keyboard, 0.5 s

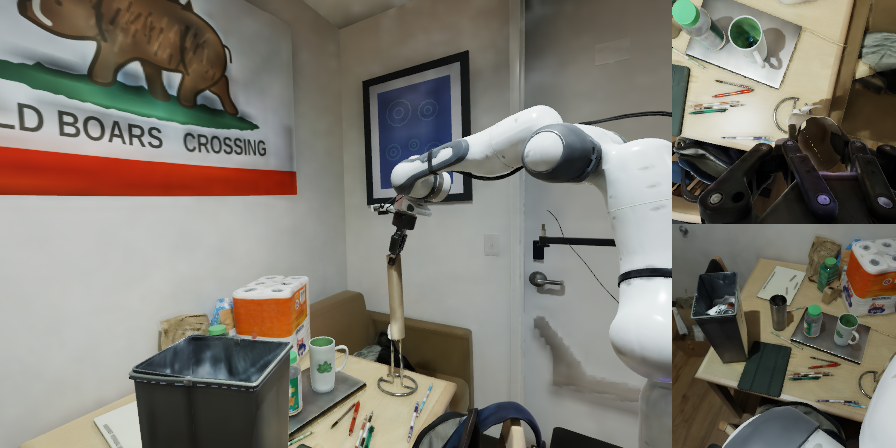R 185 178 1077, -26 96 10, 39 1 92, 39. Camera 602, 0 5 100, 100 3 0

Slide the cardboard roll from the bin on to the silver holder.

> d1 f96 x1
